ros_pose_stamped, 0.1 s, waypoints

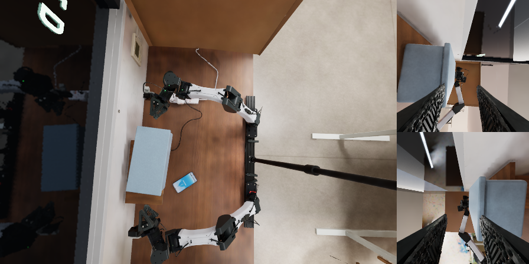R 586 -212 346, 43 90 3, 0 4 -100, 55. L 598 245 343, 45 -89 5, 2 6 100, 55. Camera 356 -51 1122, 1 -11 -99, -100 -5 0
right_pose: {position: {x: 0.5862, y: -0.2116, z: 0.3463}, orientation: {x: -0.677, y: 0.158, z: -0.151, w: 0.703}}
right_gripper: {position: 0.0555}
left_pose: {position: {x: 0.5976, y: 0.2448, z: 0.3432}, orientation: {x: 0.667, y: 0.175, z: 0.153, w: 0.708}}
left_gripper: {position: 0.0555}

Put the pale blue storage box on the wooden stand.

right_pose: {position: {x: 0.5897, y: -0.2112, z: 0.3362}, orientation: {x: -0.677, y: 0.168, z: -0.141, w: 0.702}}
right_gripper: {position: 0.0560}
left_pose: {position: {x: 0.5988, y: 0.2449, z: 0.3383}, orientation: {x: 0.668, y: 0.178, z: 0.148, w: 0.707}}
left_gripper: {position: 0.0558}
